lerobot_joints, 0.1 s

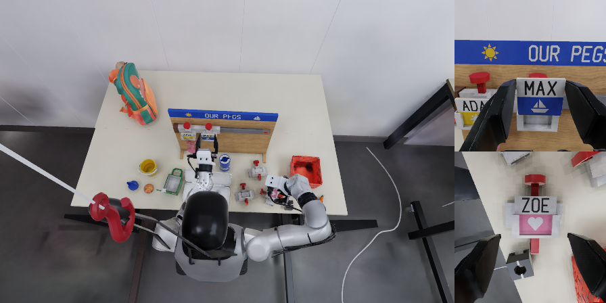R joints 52 -116 -39 -9 47 15 51, 222 -250 71, 7 25 -97, 96 -27 0, 69. L joints -40 -3 -22 -37 1 51 34, 361 40 271, 97 0 23, -1 -100 1, 47. Camera -107 -45 1069, 46 1 -89, 4 -100 1
{"right_j1.pos": 52.0, "right_j2.pos": -116.2, "right_j3.pos": -38.7, "right_j4.pos": -9.4, "right_j5.pos": 46.8, "right_j6.pos": 15.3, "right_j7.pos": 50.9, "right_grip.pos": 85, "left_j1.pos": -40.2, "left_j2.pos": -3.5, "left_j3.pos": -22.4, "left_j4.pos": -36.5, "left_j5.pos": 0.5, "left_j6.pos": 51.1, "left_j7.pos": 34.1, "left_grip.pos": 58}

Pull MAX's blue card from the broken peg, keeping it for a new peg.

{"right_j1.pos": 52.0, "right_j2.pos": -116.2, "right_j3.pos": -38.7, "right_j4.pos": -9.4, "right_j5.pos": 46.8, "right_j6.pos": 15.3, "right_j7.pos": 50.9, "right_grip.pos": 86, "left_j1.pos": -40.0, "left_j2.pos": -3.6, "left_j3.pos": -23.7, "left_j4.pos": -38.9, "left_j5.pos": 1.0, "left_j6.pos": 53.5, "left_j7.pos": 35.2, "left_grip.pos": 3}
